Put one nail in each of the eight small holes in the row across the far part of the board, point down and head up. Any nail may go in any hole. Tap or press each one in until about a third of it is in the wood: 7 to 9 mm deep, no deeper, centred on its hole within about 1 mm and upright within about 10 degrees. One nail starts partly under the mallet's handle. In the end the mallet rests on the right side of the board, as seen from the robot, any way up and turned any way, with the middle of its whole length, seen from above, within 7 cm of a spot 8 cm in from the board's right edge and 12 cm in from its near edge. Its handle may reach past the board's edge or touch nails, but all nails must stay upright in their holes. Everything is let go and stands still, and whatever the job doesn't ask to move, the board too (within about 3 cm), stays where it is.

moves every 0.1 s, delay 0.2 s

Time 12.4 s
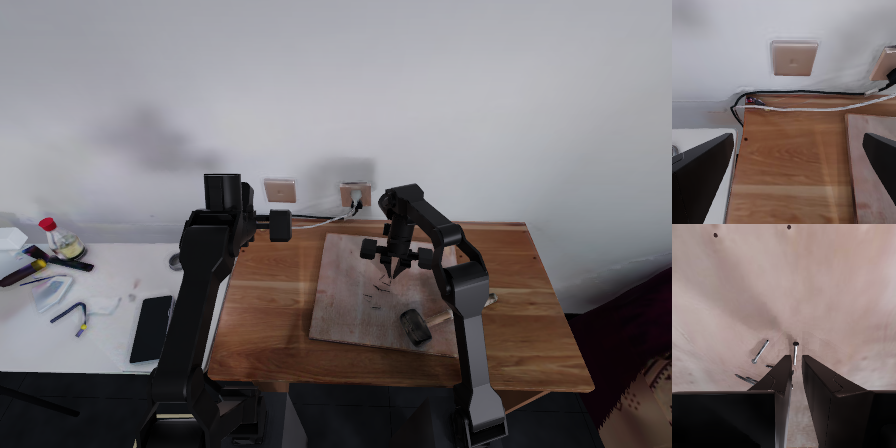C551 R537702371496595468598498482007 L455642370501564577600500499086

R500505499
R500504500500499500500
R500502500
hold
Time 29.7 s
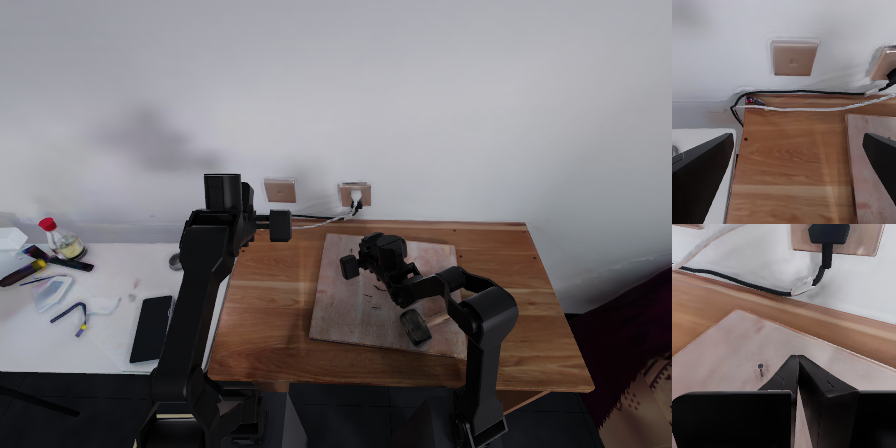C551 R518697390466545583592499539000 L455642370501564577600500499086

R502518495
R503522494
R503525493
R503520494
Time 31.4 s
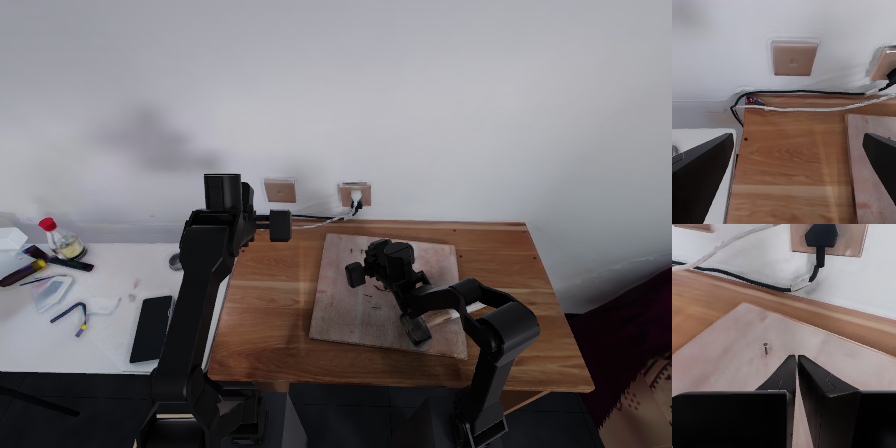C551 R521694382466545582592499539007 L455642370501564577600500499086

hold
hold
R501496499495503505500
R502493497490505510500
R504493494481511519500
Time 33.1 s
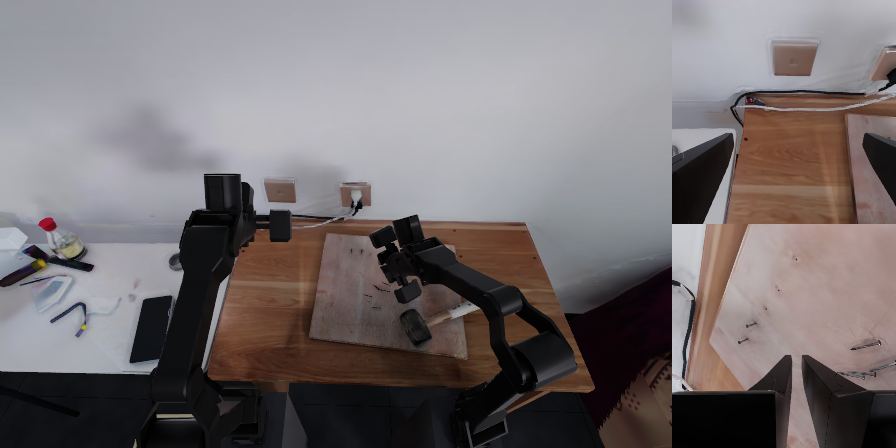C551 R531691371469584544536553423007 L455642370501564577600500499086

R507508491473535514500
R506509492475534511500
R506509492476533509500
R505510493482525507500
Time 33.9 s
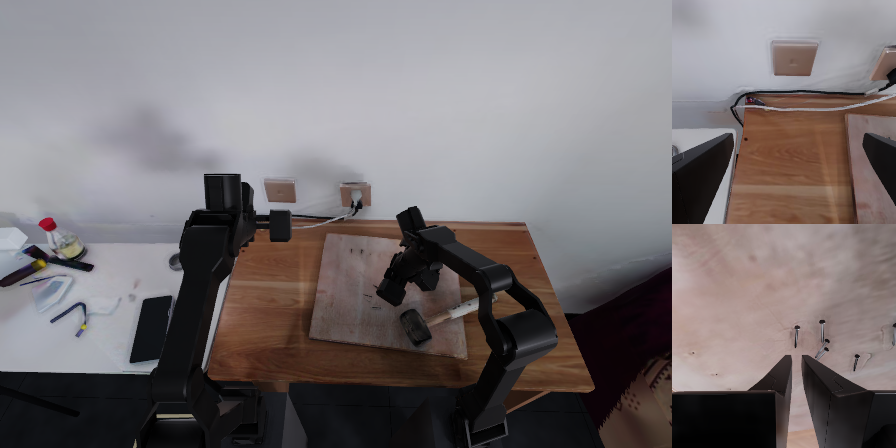C551 R536698364468594516454499411007 L455642370501564577600500499086

hold
hold
hold
R499502500
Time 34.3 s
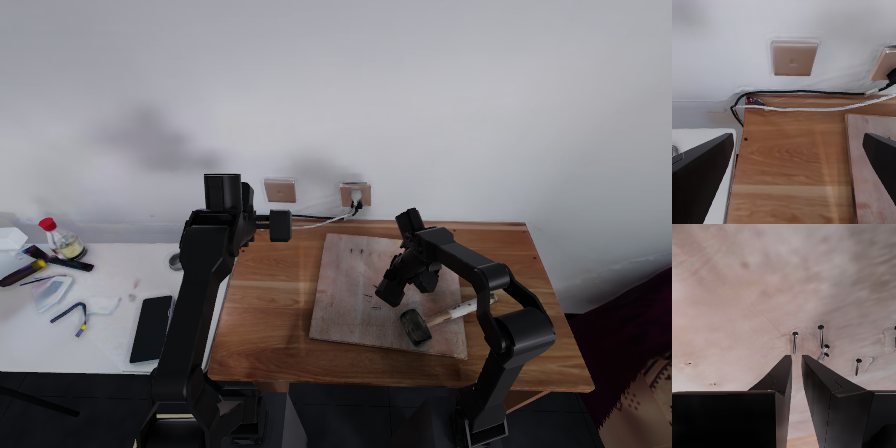C551 R536700364469594515452498412007 L455642370501564577600500499086

R500504501
R500505500
R500505500500499500500
R499504500
R500503500
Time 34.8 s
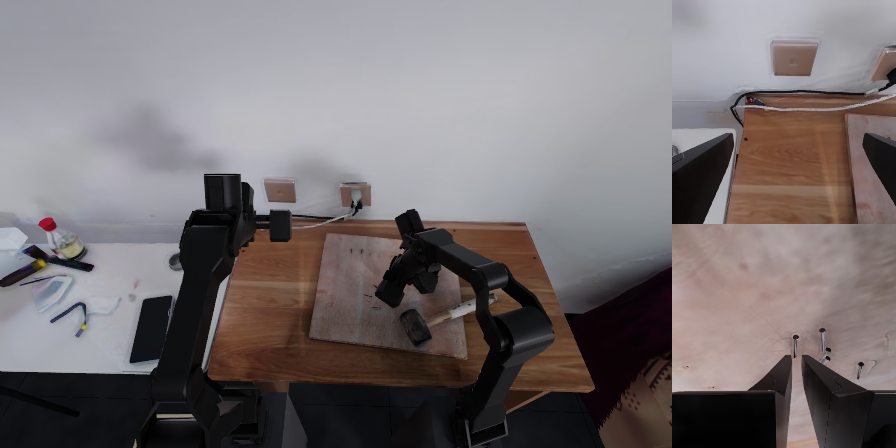C551 R536701364469594515452498412007 L455642370501564577600500499086

R500504500
R499504500
R499504500
R500505500501499501500
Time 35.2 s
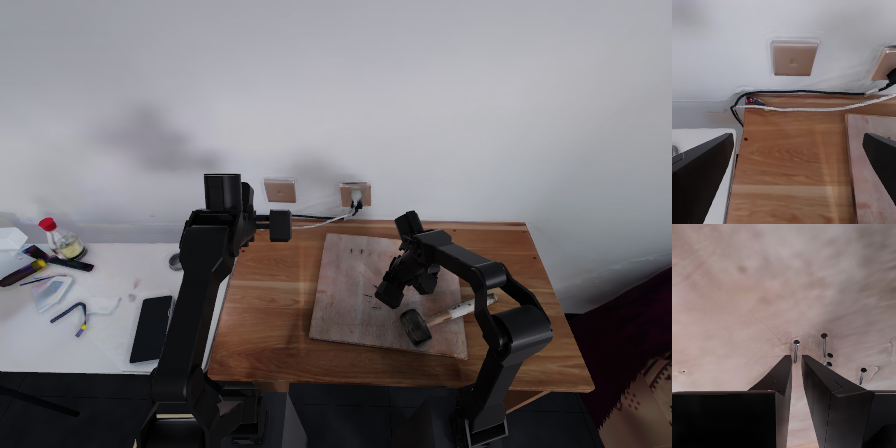C551 R536702364469594515453498412007 L455642370501564577600500499086

R500505500
R500503500
hold
hold
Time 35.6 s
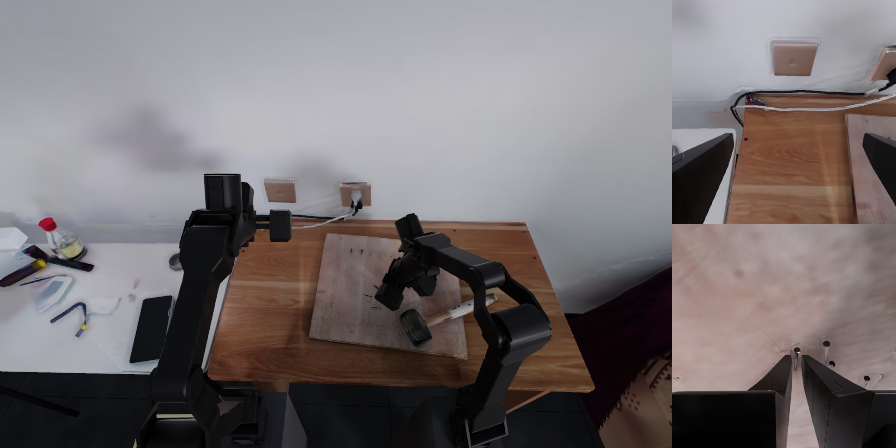C551 R536704364468593516454499411007 L455642370501564577600500499086

R500501500499500500495
R499500501500500500495
R500500501
hold
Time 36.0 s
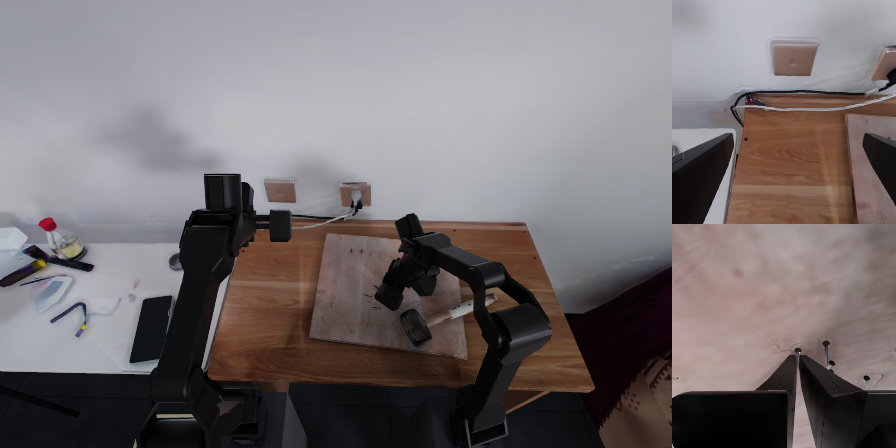C551 R536704364467593515454498411001 L455642370501564577600500499086

hold
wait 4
R499492501502497499500
R499485501504494498500
R497479508514482496500
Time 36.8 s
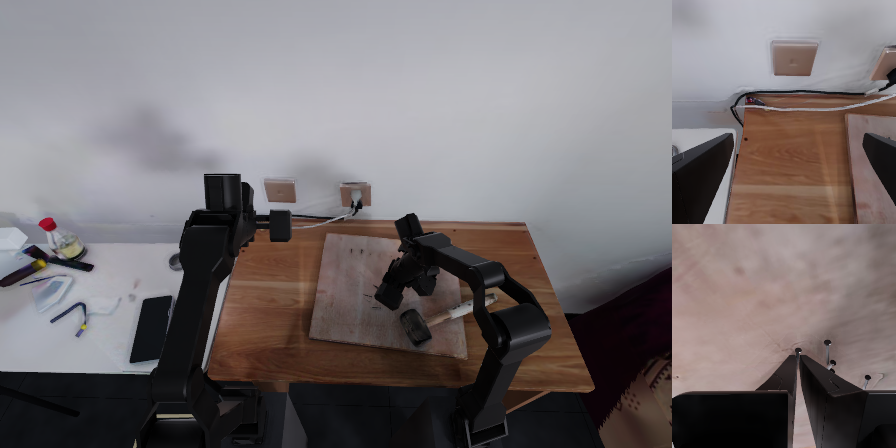C551 R536704365467593516454499411001 L455642370501564577600500499086

R495478512522472493500
R494479515527465489500
R494482515528464487500
R494484515529464486500
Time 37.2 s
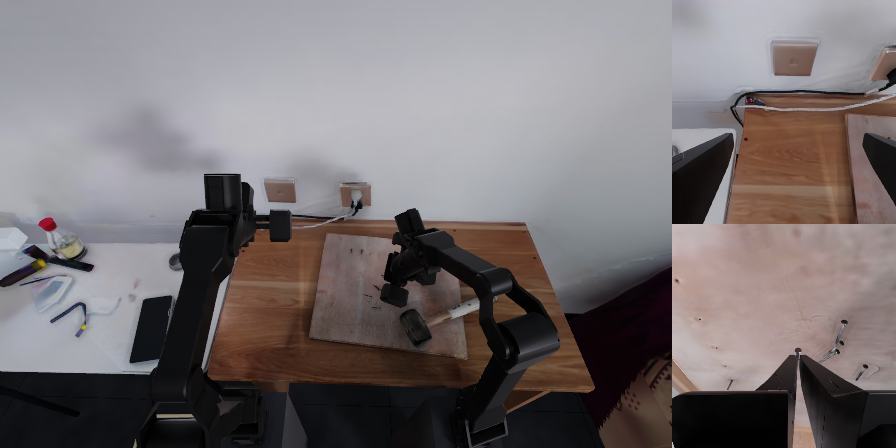C551 R534697368468591525482520404001 L455642370501564577600500499086

R494486515529465484500
R494488515529467482500
R494490515529469481500
R493493515529470479500
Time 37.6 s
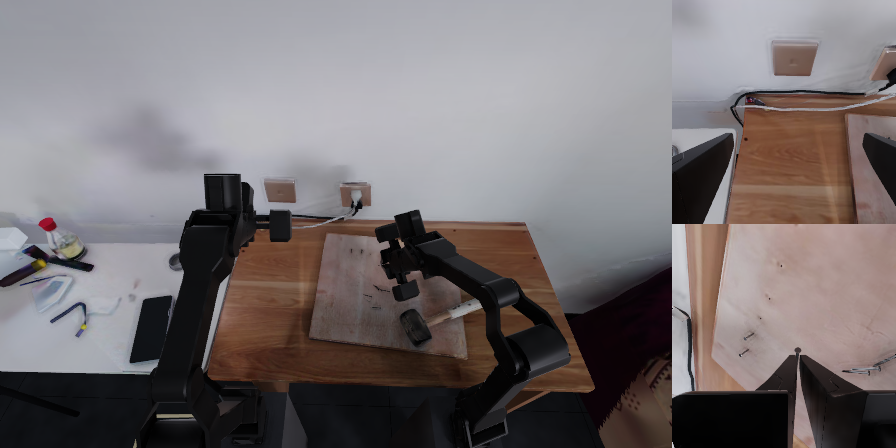C551 R532692373468585541529550418001 L455642370501564577600500499086

R493496515530472478500
R494500515530474477500
R494502515529475476500
R494505515529477474500
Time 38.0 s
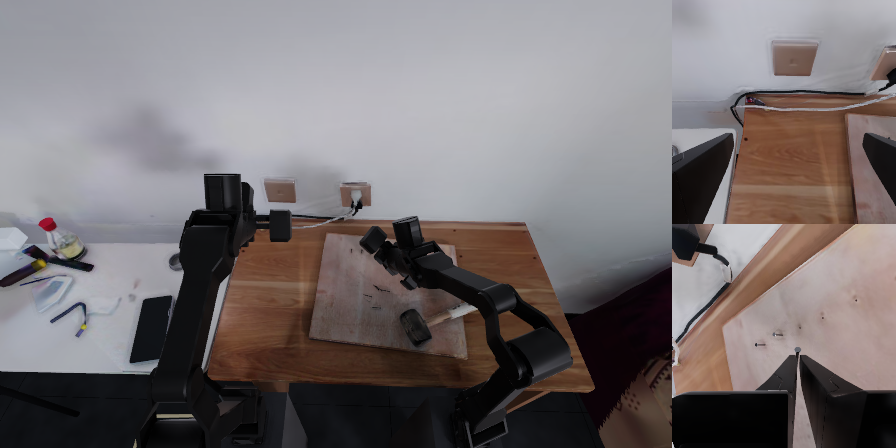C551 R529690379469573561576558470001 L455642370501564577600500499086

R494507515530479473500
R494509514528482474500
R495511513526484475500
R496512510519489481500
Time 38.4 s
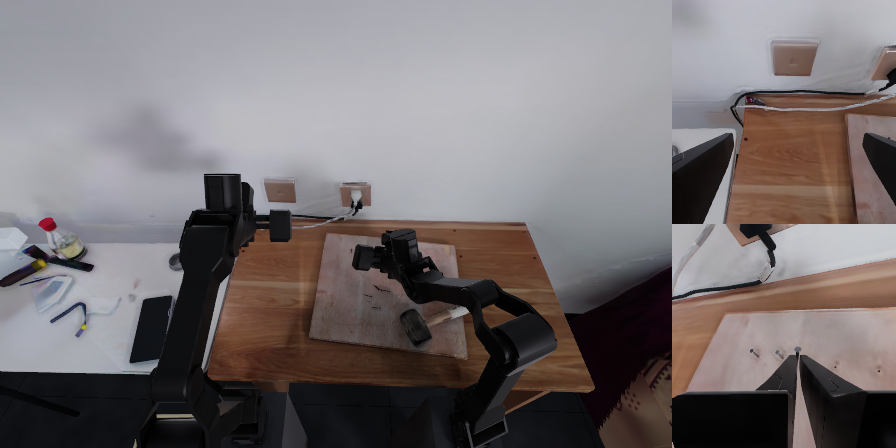C551 R526693384469559575593534513001 L455642370501564577600500499086

R497512506513494488500
R498508503506498495500
R499507501
R499502501
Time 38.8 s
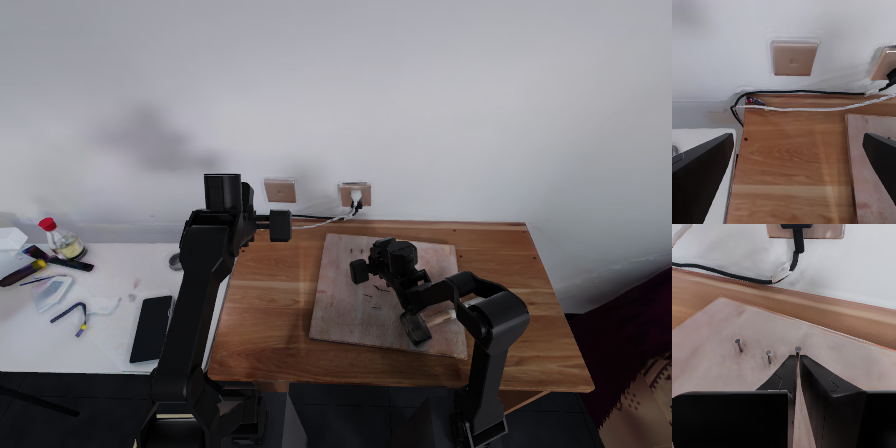C551 R525699387469546583594500535001 L455642370501564577600500499086

hold
hold
hold
R500501501
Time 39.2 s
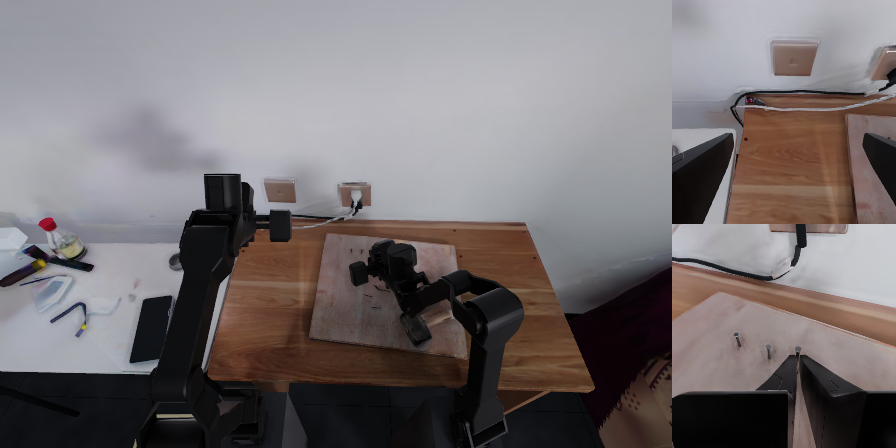C551 R524700387469545584594499535001 L455642370501564577600500499086

R500503501
R500503500
R500503501
R499504501
R499504500
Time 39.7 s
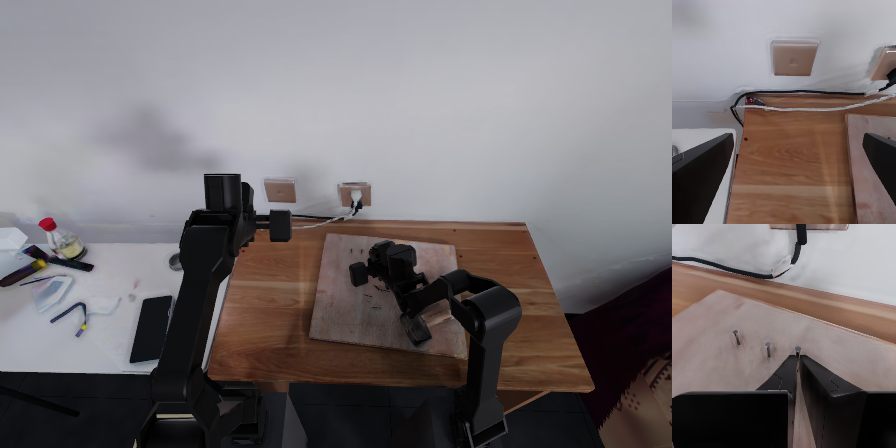C551 R524701387469545584594499535001 L455642370501564577600500499086

R500502501
hold
hold
hold
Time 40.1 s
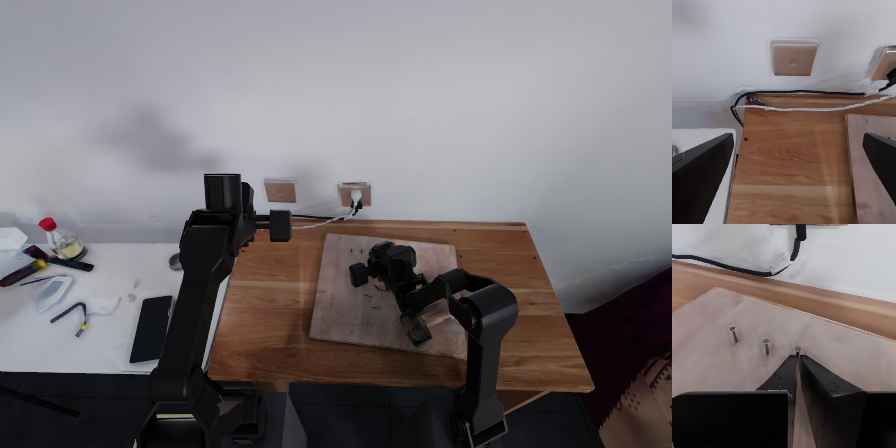C551 R525702387469545584594499535001 L455642370501564577600500499086

R499500500500500500509
R499500500500500500509
R499490502500500500507
R498479504
R498480505
R498487505
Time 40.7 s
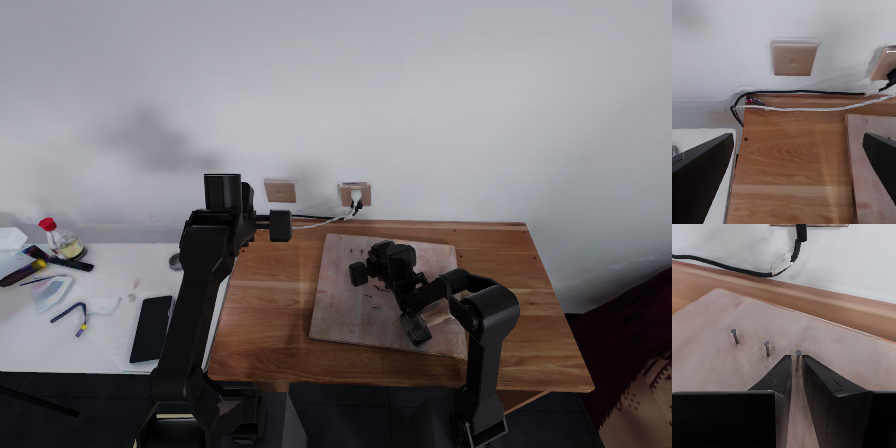C551 R524700388469545584594499535007 L455642370501564577600500499086

R499495503500500500492
R500500502500500500492
R500503500
R499503500
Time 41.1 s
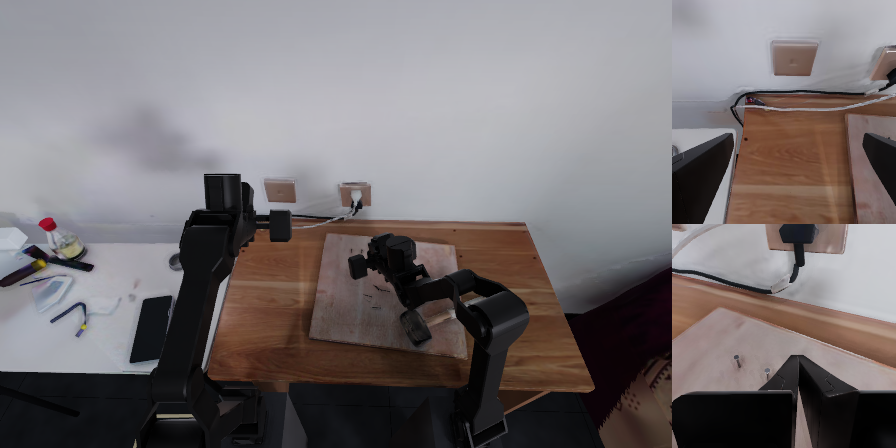C551 R524696390469545584594499535000 L455642370501564577600500499086

R500505499
R501507498
R501512496
R501516495
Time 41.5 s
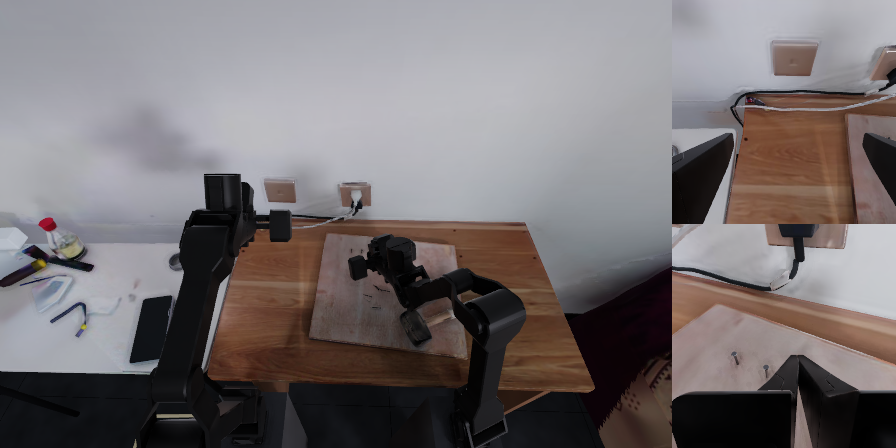C551 R524698390469545584594499535000 L455642370501564577600500499086

R503521494
R503525492
R502520493
R502514495
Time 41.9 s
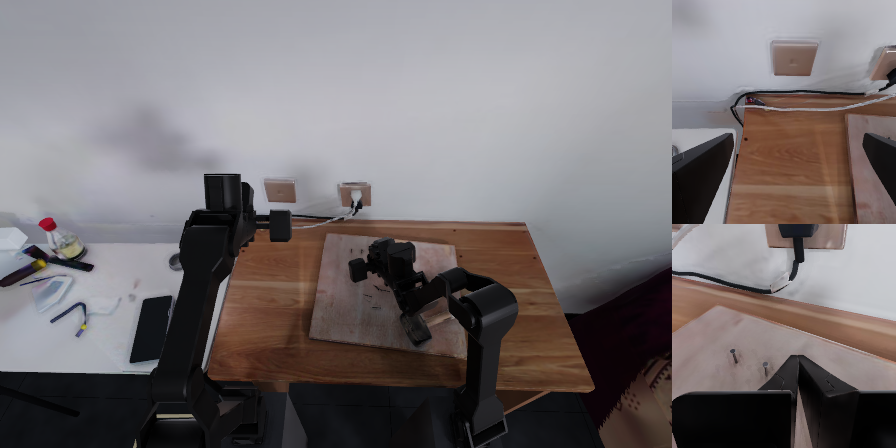C551 R524699389468540586594499535000 L455642370501564577600500499086

R502512495497500498500
R502511495497500498500
R500501499497500498500
R498490502496500499500
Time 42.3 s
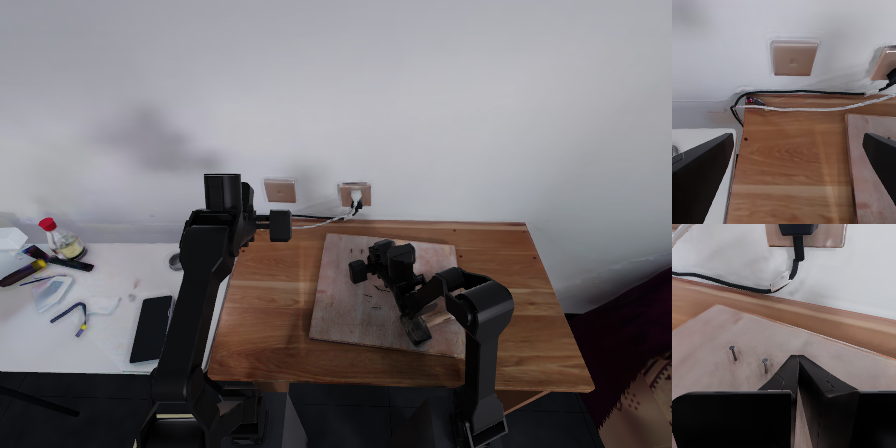C551 R524700389468538587594499535000 L455642370501564577600500499086

R498485502496500499500
R498479503
R505481488500499500514
R511486473501500500509
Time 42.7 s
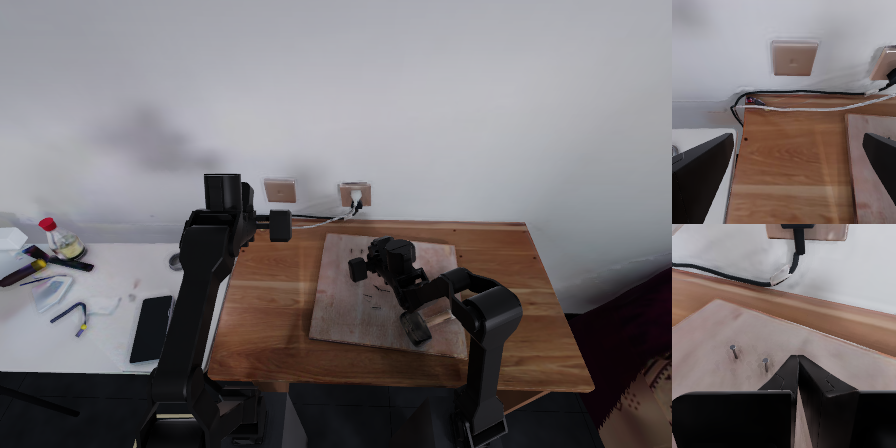C551 R524699389469545584594499535000 L455642370501564577600500499086

R512496471500500500508
R509498478500500500495
R505499489500500500507
R501499496
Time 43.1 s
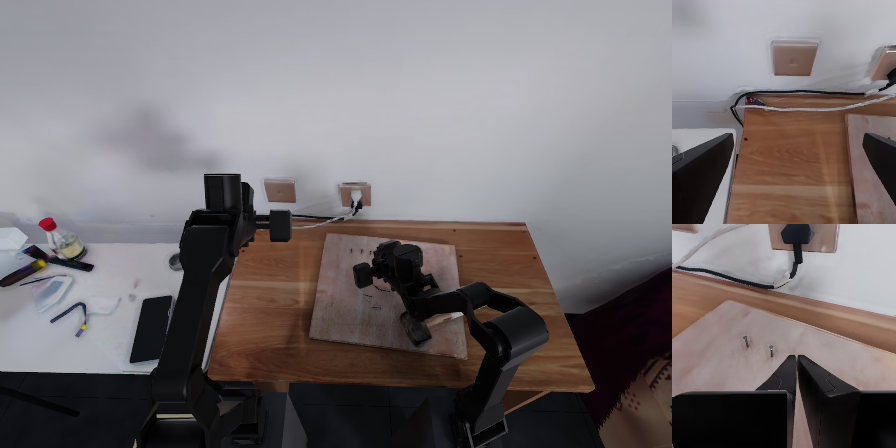C551 R527694381469545584594499535007 L455642370501564577600500499086

hold
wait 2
R499495497495502506500
R498492494488505512500
R497492489478510521500
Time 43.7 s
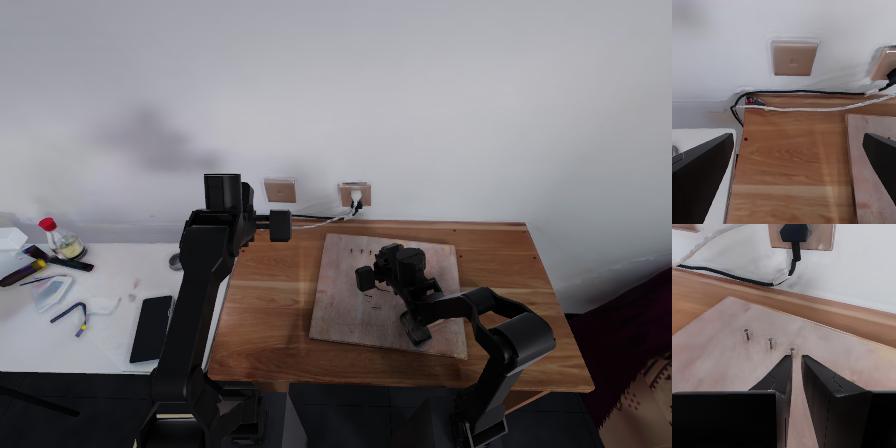C551 R528693379469545584594500535007 L455642370501564577600500498086

R496492485472515526500
R496493484469519528500
R496495484468520527500
R496497484468522526500
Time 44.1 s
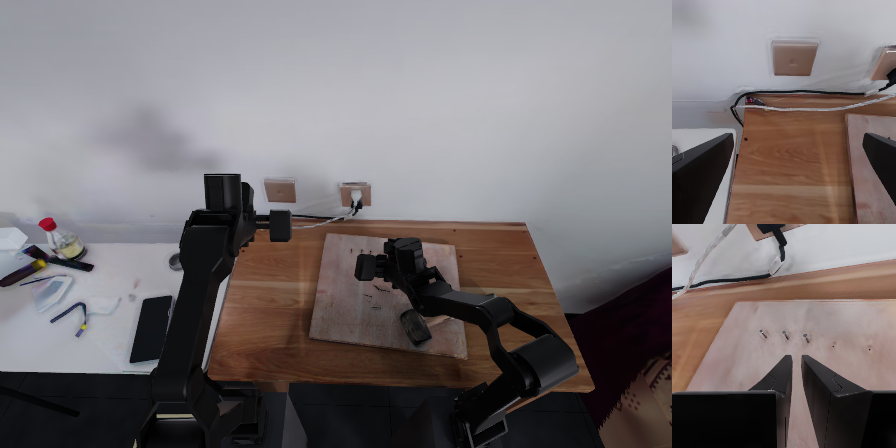C551 R527689375468560573593536512007 L455642370501564577600500498086

R496498484468524525500
R496501483468527522500
R496502484468528520500
R495506483468530518500
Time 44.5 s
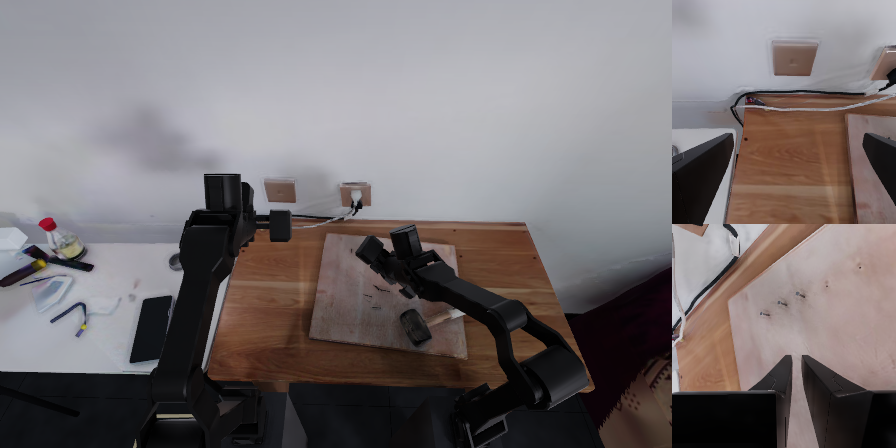C551 R526688370465576555570560462007 L455642370501564577600500498086

R496508484468531517500
R496511483468533515500
R496511484468534513500
R496514484470534509500
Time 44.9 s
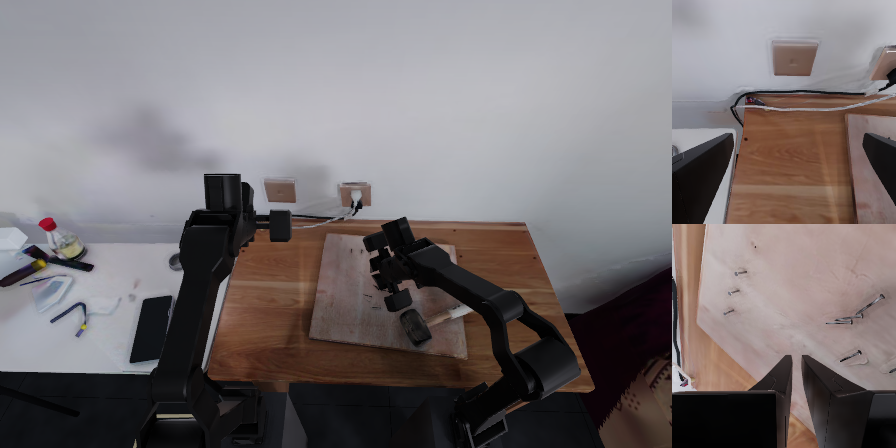C551 R525690364465587535528545415007 L455642370501564577600500498086

R496515485471534507500
R497514488478526505500
R498513491484519503500
R499511496493508501500
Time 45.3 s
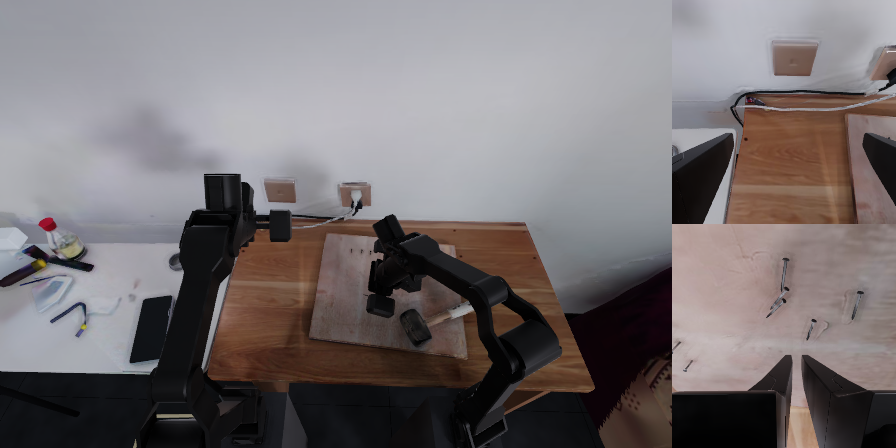C551 R523696357466593515480508402007 L455642370501564577600500498086

R500508499498503500500
R500504500
R500502500
hold
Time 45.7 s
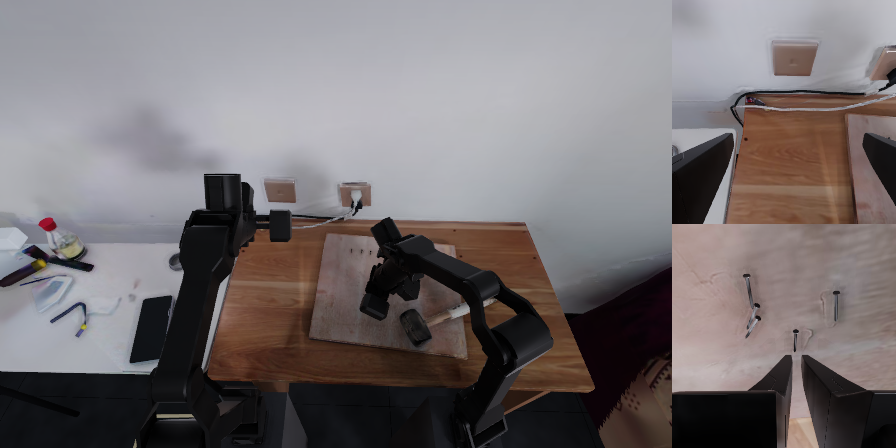C551 R523699356466593510469499405007 L455642370501564577600500498086

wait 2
R500502501
R500504500
R499505499499499500500
R499506499
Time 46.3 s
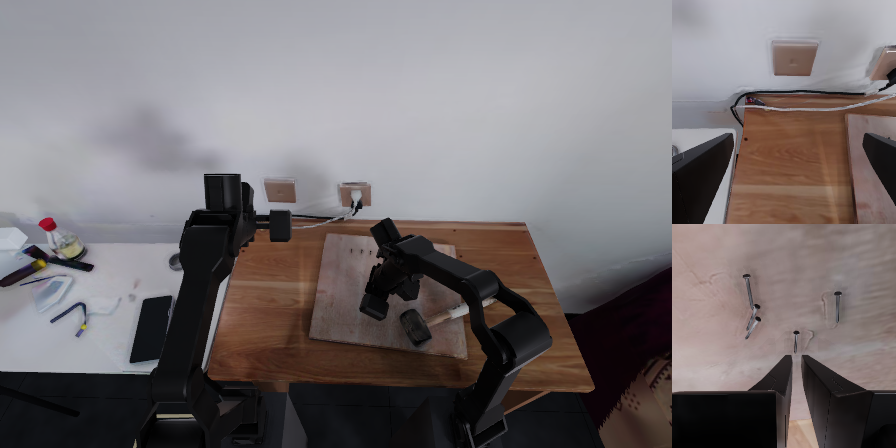C551 R523700356466594510469499405007 L455642370501564577600500498086

R499505500
R500503500
R500504500
R500505500500499500500
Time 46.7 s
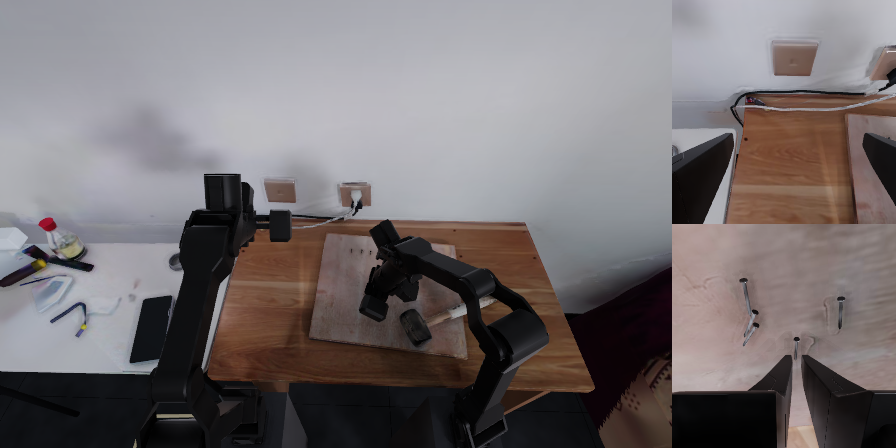C551 R523702356466594509469498405007 L455642370501564577600500498086

R500505499
R499504500
R499505499500499500500
R500505499
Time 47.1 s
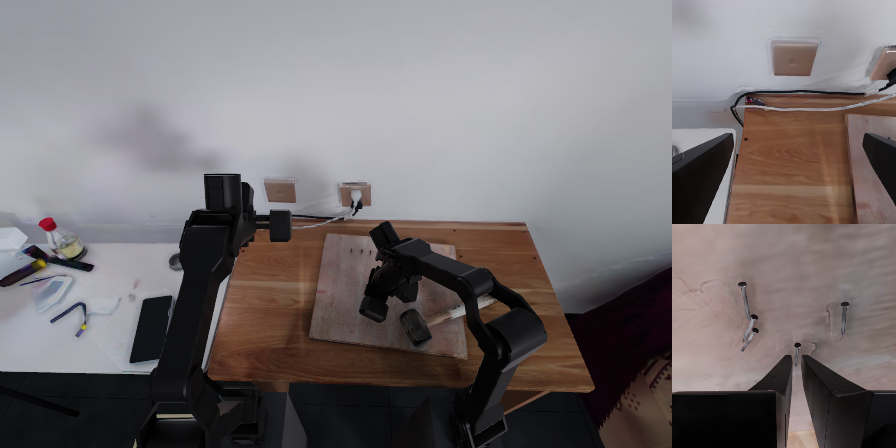C551 R523703356466594509470499405007 L455642370501564577600500498086

R500502499
hold
R500501499499499500495
R500501500499499500495
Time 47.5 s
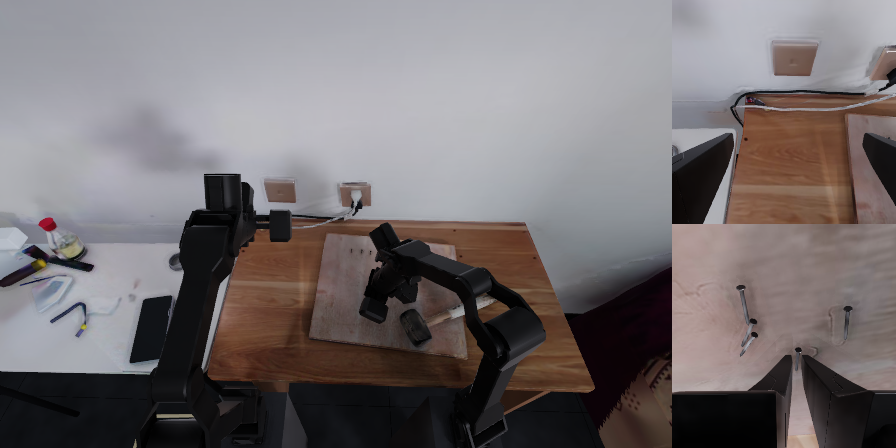C551 R523704356466594509470499405007 L455642370501564577600500498086

hold
hold
hold
hold
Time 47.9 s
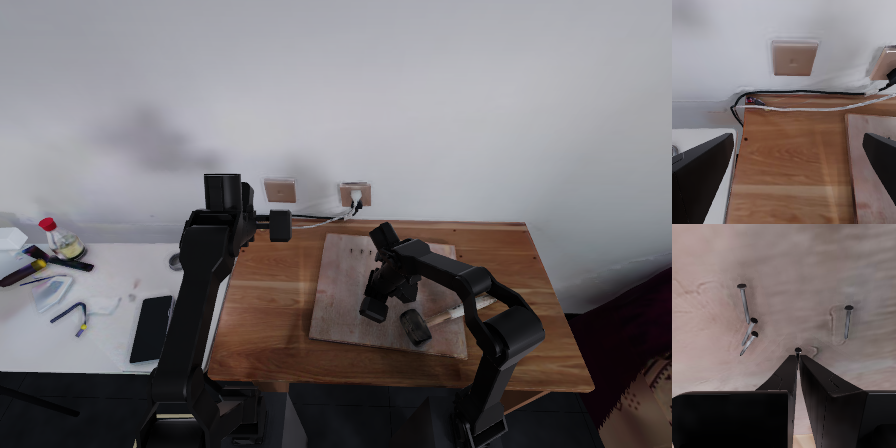C551 R523704356466594509471498404001 L455642370501564577600500498086

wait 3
R500493501502498500500
R501484502504495500500
R503476509514484499500
R504472516523475498500
R505473519528469495500
R506475520530468493500
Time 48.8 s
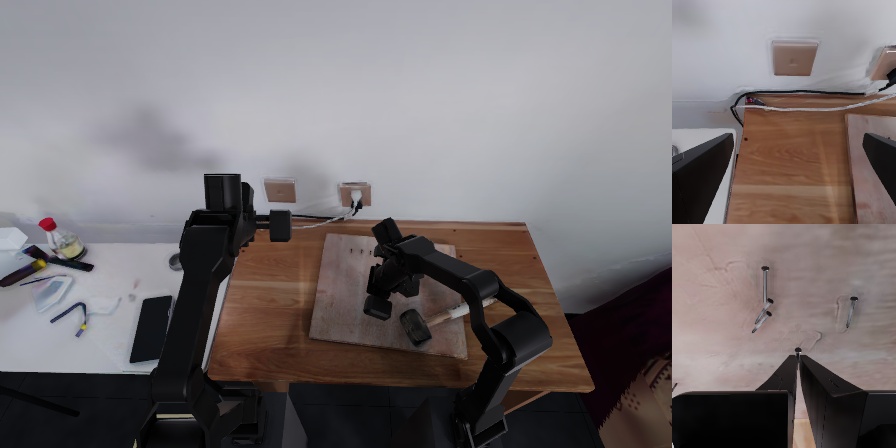C551 R523698358465593514486509401001 L455642370501564577600500498086

R507479520531468491500
R507482520531468489500
R506486520531470486500
R506488521532471485500
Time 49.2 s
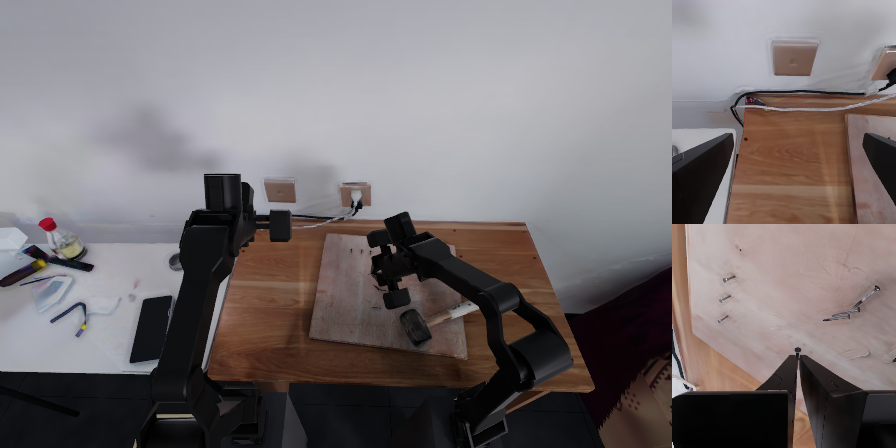C551 R525690366462586533532546417001 L455642370501564577600500498086

R506494520533472483500
R507497520533474481500
R506502520533476478500
R507505520533477477500
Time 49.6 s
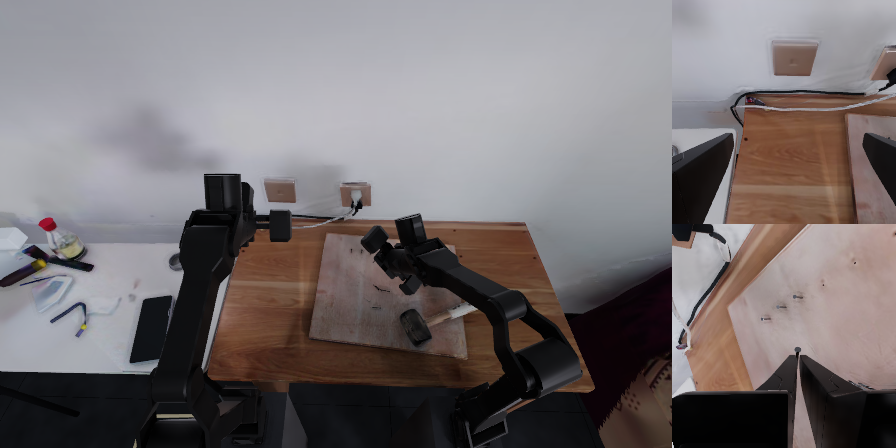C551 R527687374462576553570561463001 L455642370501564577600500498086

R507510519532479475500
R507513519532480474500
R506516518530483475500
R507517517528486476500
